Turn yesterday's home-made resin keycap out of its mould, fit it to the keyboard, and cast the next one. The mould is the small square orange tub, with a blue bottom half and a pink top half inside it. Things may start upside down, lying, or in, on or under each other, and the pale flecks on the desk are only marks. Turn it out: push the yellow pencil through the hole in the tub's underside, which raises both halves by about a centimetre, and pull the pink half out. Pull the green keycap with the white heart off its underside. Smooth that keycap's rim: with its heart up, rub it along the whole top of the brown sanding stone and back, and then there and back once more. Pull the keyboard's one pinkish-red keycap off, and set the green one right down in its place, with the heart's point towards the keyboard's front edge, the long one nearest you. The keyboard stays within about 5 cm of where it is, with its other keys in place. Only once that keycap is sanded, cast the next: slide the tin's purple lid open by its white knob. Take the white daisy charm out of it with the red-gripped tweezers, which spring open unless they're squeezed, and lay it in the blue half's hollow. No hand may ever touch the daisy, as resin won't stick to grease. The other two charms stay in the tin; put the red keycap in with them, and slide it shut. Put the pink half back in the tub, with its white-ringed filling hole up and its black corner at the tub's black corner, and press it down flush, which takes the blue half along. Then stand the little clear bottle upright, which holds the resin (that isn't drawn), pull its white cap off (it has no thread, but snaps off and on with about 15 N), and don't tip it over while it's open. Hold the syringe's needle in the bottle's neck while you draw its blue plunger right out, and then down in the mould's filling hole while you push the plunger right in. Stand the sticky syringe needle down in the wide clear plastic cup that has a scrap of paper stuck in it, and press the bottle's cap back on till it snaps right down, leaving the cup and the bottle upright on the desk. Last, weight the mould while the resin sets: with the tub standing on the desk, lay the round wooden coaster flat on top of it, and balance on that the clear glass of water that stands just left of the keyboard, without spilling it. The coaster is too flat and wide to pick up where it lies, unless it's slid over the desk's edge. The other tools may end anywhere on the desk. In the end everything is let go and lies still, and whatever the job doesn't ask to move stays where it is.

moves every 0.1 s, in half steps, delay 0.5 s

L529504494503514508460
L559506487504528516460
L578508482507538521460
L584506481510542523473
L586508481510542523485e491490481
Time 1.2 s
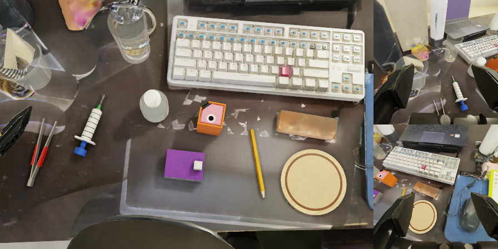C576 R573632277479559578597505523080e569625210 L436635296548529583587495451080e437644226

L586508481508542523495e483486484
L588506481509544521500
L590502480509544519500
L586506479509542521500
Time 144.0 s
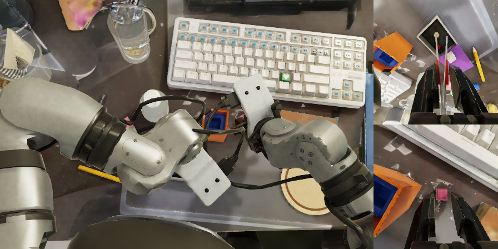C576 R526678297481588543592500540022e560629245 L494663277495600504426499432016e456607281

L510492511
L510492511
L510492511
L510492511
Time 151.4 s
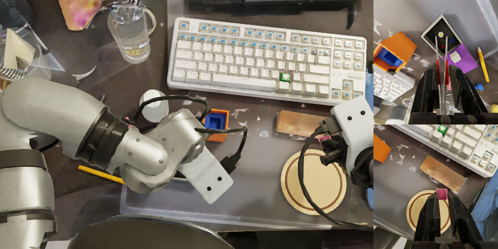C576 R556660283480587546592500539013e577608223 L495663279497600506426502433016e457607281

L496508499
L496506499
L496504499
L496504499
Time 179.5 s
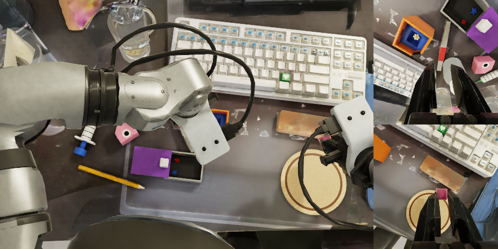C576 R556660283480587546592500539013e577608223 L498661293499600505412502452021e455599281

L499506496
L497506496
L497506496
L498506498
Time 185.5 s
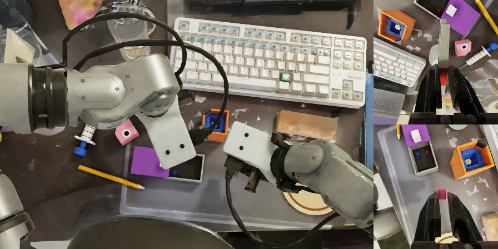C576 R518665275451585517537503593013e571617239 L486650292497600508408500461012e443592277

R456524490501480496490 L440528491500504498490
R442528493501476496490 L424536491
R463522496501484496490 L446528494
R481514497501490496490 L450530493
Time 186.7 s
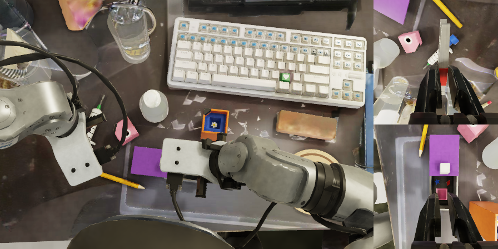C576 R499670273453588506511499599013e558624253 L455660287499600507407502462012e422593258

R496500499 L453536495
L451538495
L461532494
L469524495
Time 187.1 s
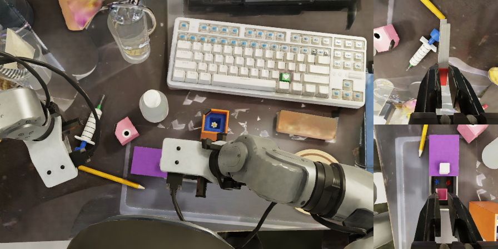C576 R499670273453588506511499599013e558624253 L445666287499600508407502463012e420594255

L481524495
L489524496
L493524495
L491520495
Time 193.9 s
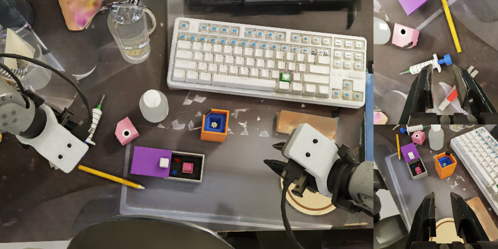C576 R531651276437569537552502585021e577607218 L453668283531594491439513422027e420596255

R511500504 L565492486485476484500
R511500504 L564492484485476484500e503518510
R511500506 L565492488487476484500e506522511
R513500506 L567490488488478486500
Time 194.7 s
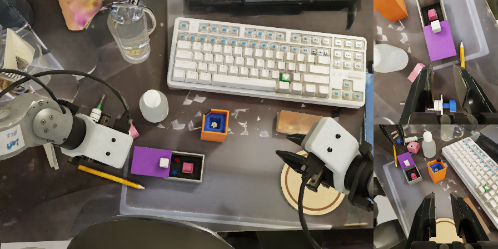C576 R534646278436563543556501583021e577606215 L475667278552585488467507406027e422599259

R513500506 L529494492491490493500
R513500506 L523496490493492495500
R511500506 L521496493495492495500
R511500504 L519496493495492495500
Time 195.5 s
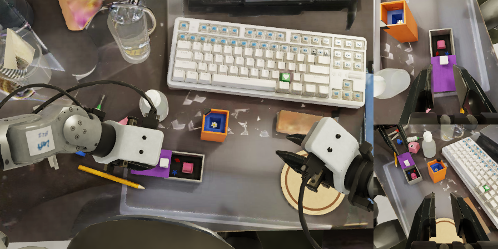C576 R534646278436563543556501583021e577606215 L487665277560579492481504402027e424603263

R511500506 L503496495
R511500506 L503496495
R511500506 L503498495
R511502504 L503498495
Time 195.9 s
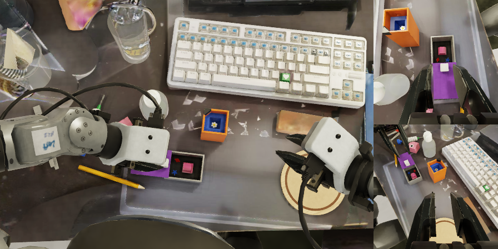C576 R535646278436563543556501583021e577606215 L490664277563578492484503401027e425603264

R513502504 L501498496
R513502504 L503498495
R511500506 L503498495
R511500506 L501498496
R511500506 L501498496
R511500504 L501498496
R511500504 L501498496
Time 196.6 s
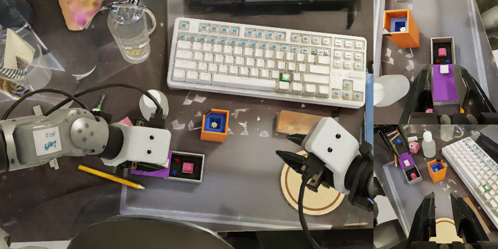C576 R535646278436563543556501583021e577606215 L490664277563577493485503401027e425604264

R511500504 L501498496
R511500504 L501498496
R511500504 L501498496
R511500506
R511500506
R511500506
R511502504
R511502504
R511500504
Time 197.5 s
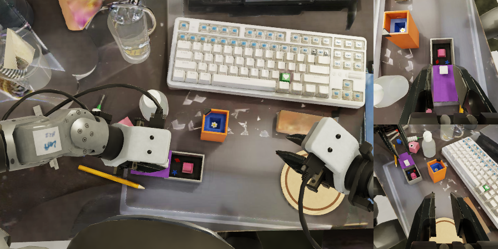C576 R535646278436563543556501583021e577606215 L491664276564577492485502401027e425604264

R511500504
R511500504
R511502504
R513502504
R511502504 L500514498500498500500
R511500504 L501526496
R511500506 L502530498500496502500
R511500506 L500528500
R511500506 L498518500
R511500506 L498518500
R511500504 L500518500
R511500504 L502520500
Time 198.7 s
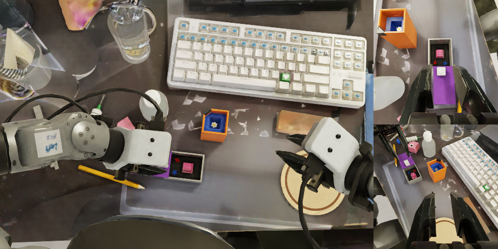C576 R535646278436563543556501583021e577606215 L491666275564576492487500401027e425605264

R511500504 L502520502
R511500506 L502520502
R511500506 L498514502
R511502504 L498508500
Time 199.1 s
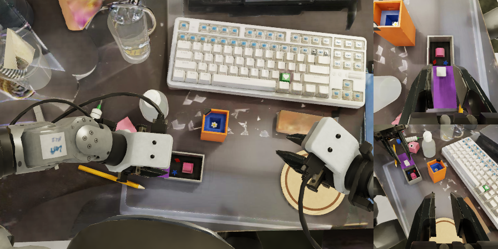C576 R535646278436563544556501583021e577606215 L492669275564576493488500401027e426607264

R511502504 L498504500
R509500505 L498506500
R509500503 L498504498
R507500503 L498504500
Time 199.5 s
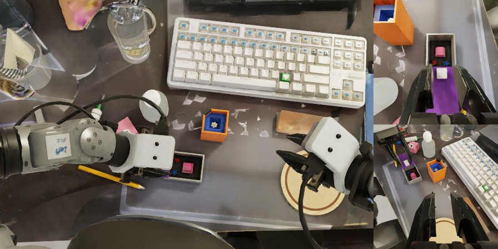C576 R535646278436563544556500583021e577606215 L492672275564576493488500401027e427609265

R507500503 L498504498
R507500503 L498504498
R509500505 L498504498
R509500505 L498504498
R509500505 L498504498
R507500503
R507500503
R507500503
R507500503
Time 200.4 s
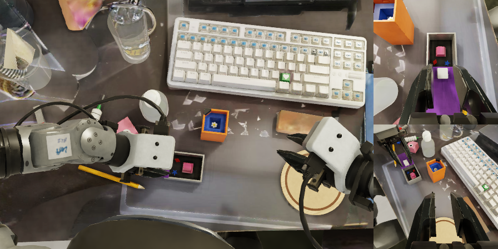C576 R535646278436563544557501582021e577606215 L492672275564577493488501401027e427609265

R507500503
R505500503
R505500503
R504500501
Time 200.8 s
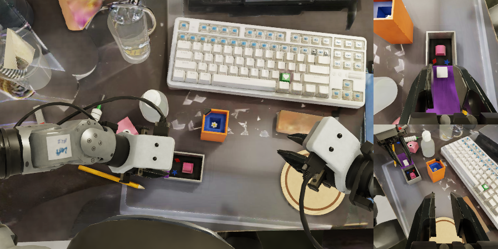C576 R535646279436563544557501582021e577606215 L492673275564577493488501401027e427609265

hold
hold
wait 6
L500500500500500500472
L500500500500500500472
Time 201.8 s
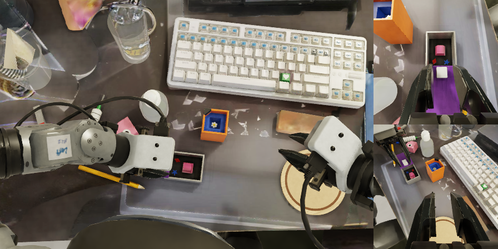C576 R536646279436563544558500582021e577606215 L492673275564577493488501401027e427609265

L500500500500500500486
L500500500500500500487
L500500500500500500487
hold
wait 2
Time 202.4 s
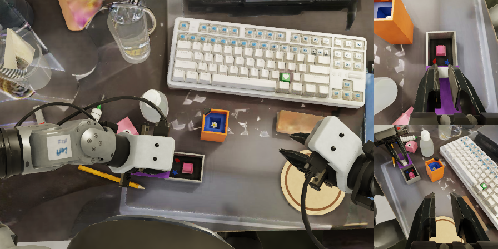C576 R536646279437563544558500582021e577606215 L492673275564577493488501401014e427609265

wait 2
L493508497498500502490
L487514496497498507490
L489512496497498505490
L491512495497498505490
L501510494
L511508492
L525510490
L535508491
L525510490497498505490
L517510493497498505490
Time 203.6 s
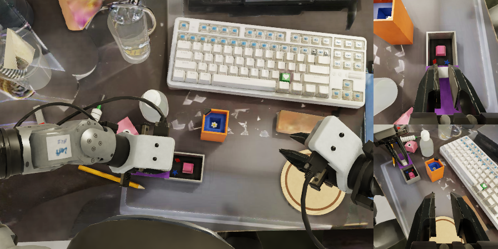C576 R536646279437563544558500582021e577606215 L492673275564576493487502401014e427609266

L517508493497498505490
L517510493497498507490
L511510494495496507490
L505510495497498505490
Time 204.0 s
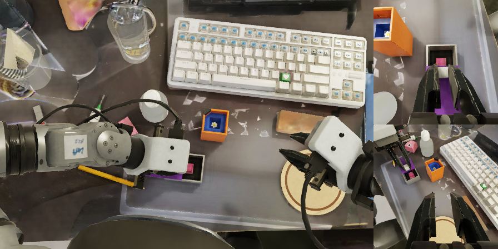C576 R536646279437563544558500582021e577606215 L498673274564576493487502401014e430611268

L505510495497498505490
L505510495497498505490
L507510495497498505490
L499510496497498507490
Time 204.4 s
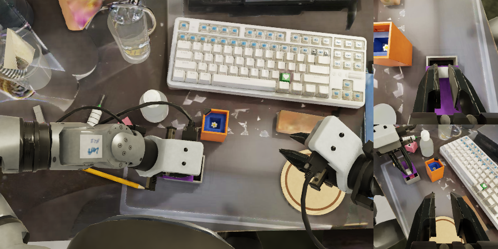C576 R536646279437563544558500582021e577606215 L503673273564576493486502401014e434613271

L495510497497498507490
L491510497497498507490
L491508497497498505490
L494506499
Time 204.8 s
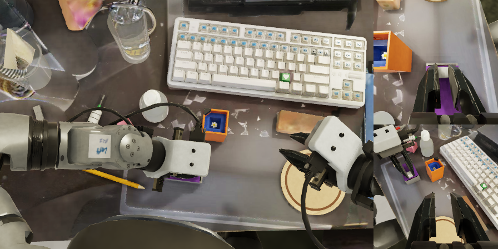C576 R536646279437563544558500582021e577606215 L506673273565576493486502401014e436614272

L494502501498498502490
L494504501
L494504503
L494504501
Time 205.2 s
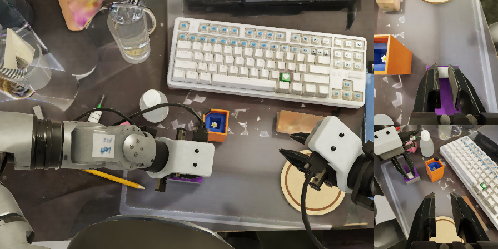C576 R536646279437563544558500582021e577606215 L506673273564576493487502401014e437614272

L494504501
L494504501
L494504501
L494504501
L494504501
L494504503
L494504501
L494504501
L494504501
L496504501
L494504501
L494504501
L496504501
L496504501
L496504501
L496504501
L496504501
L496502501
L496502501
L496502501
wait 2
L498502500500500502523
L498502500500500502523
L498500500500500500517
L499500494
L499500494
L501500494
L501500494
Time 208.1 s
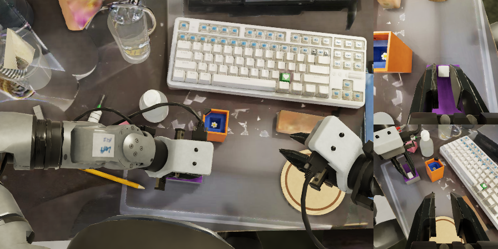C576 R536646279437563544558500582021e577606215 L506673274564577494488502401025e436614272

L501500494
L501500494
L486466500500494498500
L472432504499486496500
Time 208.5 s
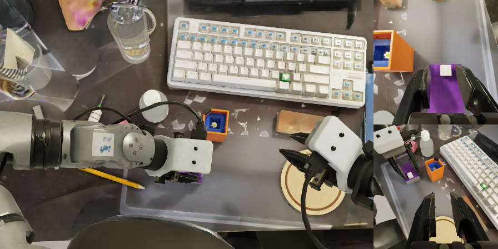C576 R536646279437563544558500582021e577606215 L506673274564577494488502401035e436613272

L456426515502474490500
L456436517503470481500
L470462513504478483500
L470466517505478481500
L459470522507474481500
L465476522506478487500
L469482521507480483500
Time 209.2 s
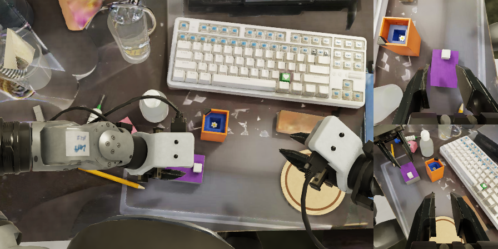C576 R536646279437563544558500582021e577606215 L497666276563578501500501400035e429607267

L457492521507474483500
L438504530507466483500
L450506530510470484500
L460506526510476486500
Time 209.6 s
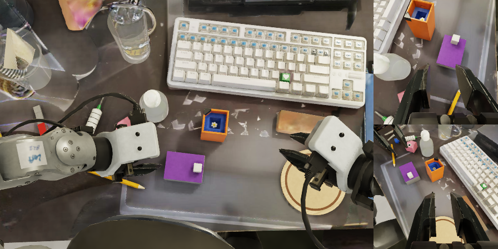C576 R536646279437563544558500582021e577606215 L487663279566574514519501402035e421602257

L475500520509486491500
L478500517507488491500
L480502515505488493500
L478504513505488493500
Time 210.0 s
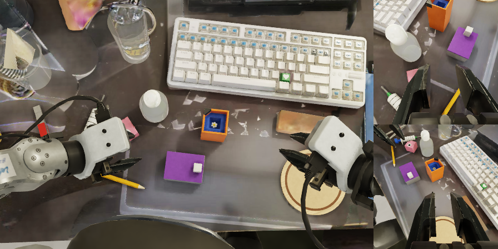C576 R536646279437563544558500582021e577606215 L478664281568569526535500406035e418599251

L482502513505490493500
L485502510505492493500
L489500510503492493500
L489500510503492495500
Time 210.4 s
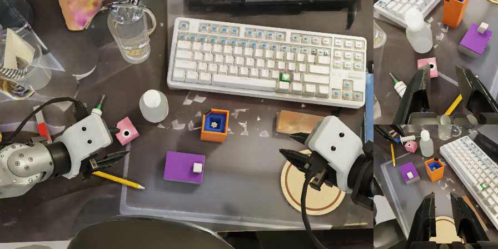C576 R536646279437563544558500582021e577606215 L472665284568565534545500411035e417600249

L487500510503490495500
L489500508503492495500
L495498505503496495500
L501496504
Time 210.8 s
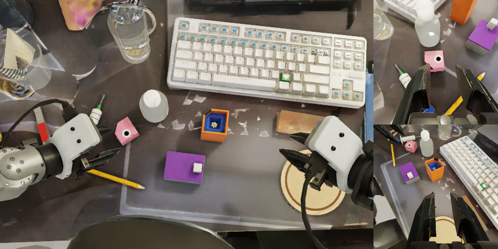C576 R536646279437563544558500582021e577606215 L469667285567563539550501413035e417600248

L503496504
L503496504
L503496504
L502496502
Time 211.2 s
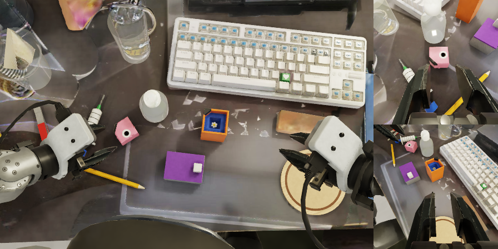C576 R536646279437563544558500582021e577606215 L467668286566563542553501415035e417601248

L502494502
L502494502
L502494502
L502496502
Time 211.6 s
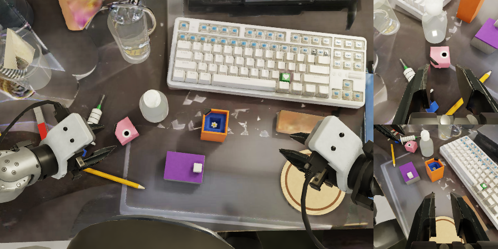C576 R536646279437563544558500582021e577606215 L466668286566562542554501416035e417601248

L502496502
L502496502
hold
hold
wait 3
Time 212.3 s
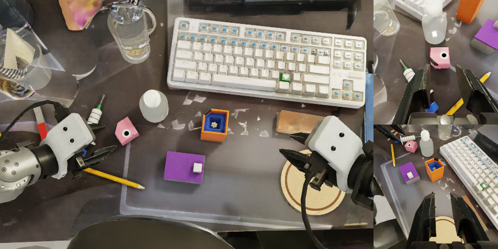C576 R536646279437563544558500582021e577606215 L467668286566562543554501416035e417601248

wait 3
L511512508500500498517
L519520515500498498517
L521524521500498500509
L513520522
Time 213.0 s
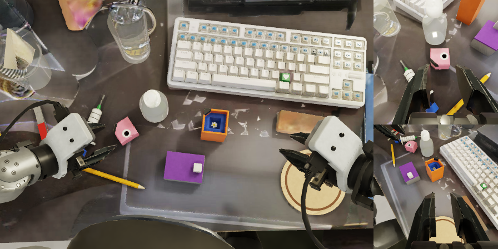C576 R536646279437563544558500582021e577606215 L467667286566561543554501416035e417601248

L509512517
L506508513
L508508513
L510508515
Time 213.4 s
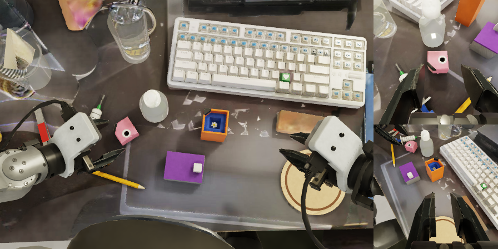C576 R536646279437563544558500582021e577606215 L470670287568560542554499416051e417604250

L510508515
L508508515
L510508515
L508504511
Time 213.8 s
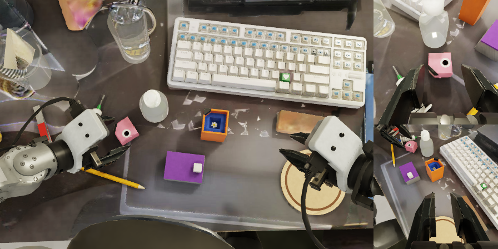C576 R536646279437563544558500582021e577606215 L471672289567561543554500416051e418607252

L503500510
L501496508
L501496506
L501496506
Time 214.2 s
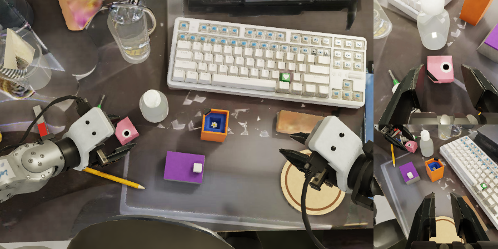C576 R536646279437563544558500582021e577606215 L473674290567561543554500416051e419609254

L501496506
L501496506
L501496506
L501496506
L501496506
L501498504
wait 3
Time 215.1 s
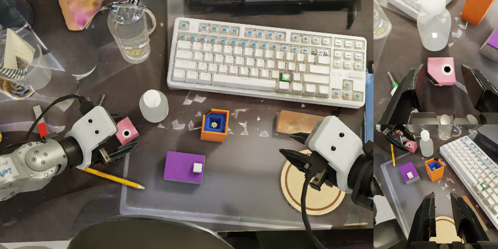C576 R536646279437563544558500582021e577606215 L474675291566561543554500416051e420610254

L500500502500500500460
L500500500500500500460
L500500500500500500462
L500500500500500500466
L500500500500500500466
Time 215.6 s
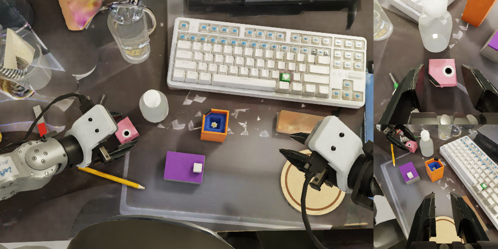C576 R536646279437563544558500582021e577606215 L474674291566561544555500416051e420609254

L500500500500500500466
hold
hold
L507460491500506500490
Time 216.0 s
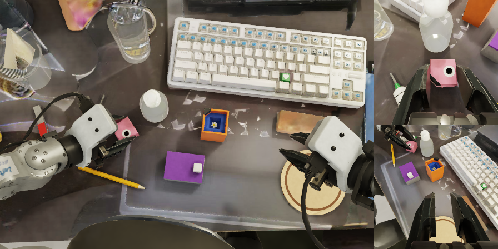C576 R536646279437563544558500582021e577606215 L474674292566561544555501416035e420609254

L513420482498510500490
L532426457498524500490
L556458431493536497490
L544486443496530499490
L539486454500532500490
L545486453500536500490
L556484459500544500490
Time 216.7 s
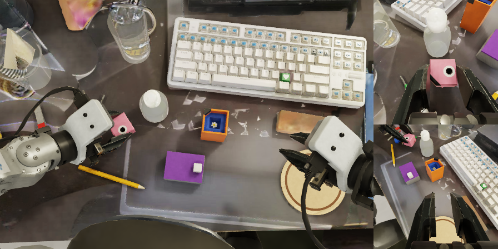C576 R536646279437563544558500582021e577606215 L474666291567561542552502415035e418604252

L562484470500546500490
L559486491500542502490
L551488504500536502490
L537492515499528504490
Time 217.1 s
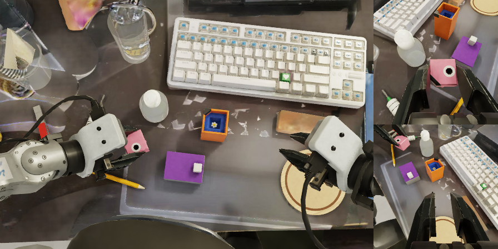C576 R536646279437563544558500582021e577606215 L481662282574562528536499407035e418601252

L531492516498522500490
L524492514498516500490e515518522
L520494513500512500490e513516516
L519490515502510500490
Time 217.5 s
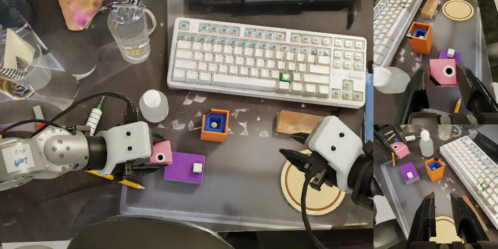C576 R536646279437563544558500582021e577606215 L491659278579561510513500401035e420603256

L516492514504510499490
L516492512504510499490
L516492512504510499490
L516492512504510499490
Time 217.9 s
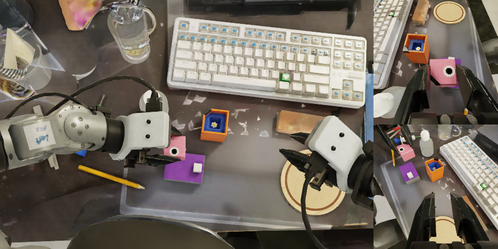C576 R536646279437563544558500582021e577606215 L497658280578562496497498400035e425606263

L512492510502506500490
L505494507
L503494506
L505494503
